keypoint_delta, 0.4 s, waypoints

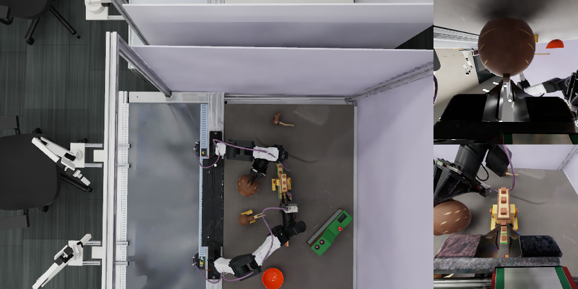R 303 1892 -221, -6 26 96, 100 -1 6, 13. L 130 1884 -150, -42 51 -75, 86 -4 -51, 13. Camera 2009, -3 100 2, 100 3 0

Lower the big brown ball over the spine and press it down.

R500500500513500501487500499 L510342505568514497593529480
